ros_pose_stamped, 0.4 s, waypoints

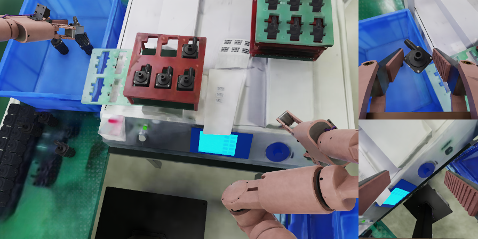R 390 -454 255, 29 -1 -96, -67 -72 -19, 81. L 642 176 297, 65 -22 -73, -32 -95 0, 49. Camera 202 -239 875, 31 11 -94, 14 -99 -7
right_pose: {position: {x: 0.3898, y: -0.4538, z: 0.2552}, orientation: {x: -0.916, y: 0.374, z: -0.138, w: 0.050}}
right_gripper: {position: 0.0814}
left_pose: {position: {x: 0.6416, y: 0.1763, z: 0.2967}, orientation: {x: 0.917, y: -0.150, z: 0.365, w: 0.059}}
left_gripper: {position: 0.0487}

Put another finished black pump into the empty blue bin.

right_pose: {position: {x: 0.3897, y: -0.4536, z: 0.2551}, orientation: {x: -0.916, y: 0.374, z: -0.138, w: 0.050}}
left_pose: {position: {x: 0.6550, y: 0.2486, z: 0.1687}, orientation: {x: 0.925, y: -0.094, z: 0.367, w: 0.036}}
left_gripper: {position: 0.0062}
